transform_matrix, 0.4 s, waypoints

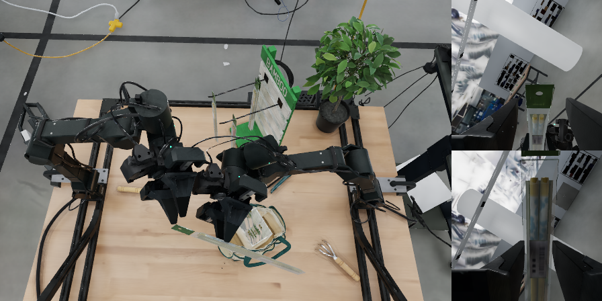R -205 3 449, -97 11 22, -14 49 -86, 21. L -172 87 491, -96 -28 -1, -14 49 -86, 37. Camera -292 1 1032, 42 1 -91, 3 -100 0
right matrix: 0.200 -0.139 -0.970 -0.205 0.862 0.495 0.107 0.003 0.465 -0.858 0.219 0.449; gripper: 0.021
left matrix: -0.244 -0.138 -0.960 -0.172 0.826 0.489 -0.280 0.087 0.508 -0.862 -0.006 0.491; gripper: 0.037

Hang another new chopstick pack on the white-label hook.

right matrix: 0.199 -0.139 -0.970 -0.205 0.863 0.495 0.107 0.003 0.465 -0.858 0.218 0.449; gripper: 0.010
left matrix: -0.249 -0.141 -0.958 -0.197 0.821 0.494 -0.286 0.076 0.514 -0.858 -0.007 0.488; gripper: 0.034
